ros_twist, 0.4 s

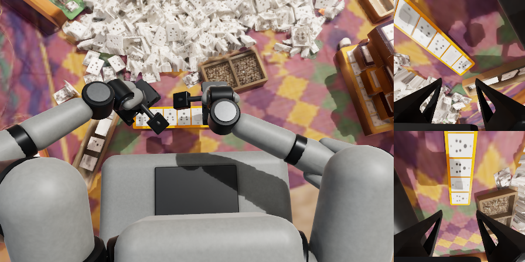R 325 -57 99, 0 1 -100, 100 0 0, 70. L 332 149 98, 0 0 -100, -67 74 -1, 70. Camera 86 21 939, 21 -4 -98, -3 -100 3

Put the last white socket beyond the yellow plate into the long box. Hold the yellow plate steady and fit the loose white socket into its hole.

right_twist: {linear: {x: -0.001, y: 0.000, z: 0.001}, angular: {x: 0.00, y: 0.00, z: 0.00}}
right_gripper: {position: 0.070}
left_twist: {linear: {x: -0.001, y: 0.000, z: -0.002}, angular: {x: 0.00, y: 0.00, z: 0.00}}
left_gripper: {position: 0.070}
